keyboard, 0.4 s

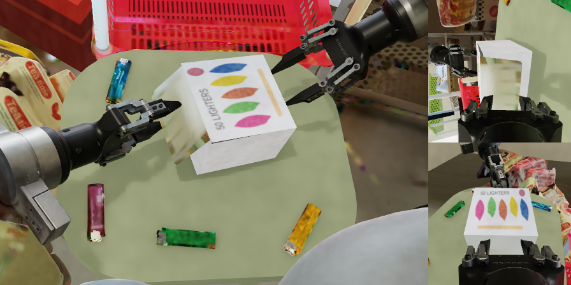R 183 624 431, -77 57 -29, -35 0 94, 53. L 22 631 375, 74 36 57, -35 93 -14, 46. Camera 1207, 12 88 47, 99 -14 0

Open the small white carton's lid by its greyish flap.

R> x1 L> a12 r17 s5 x45
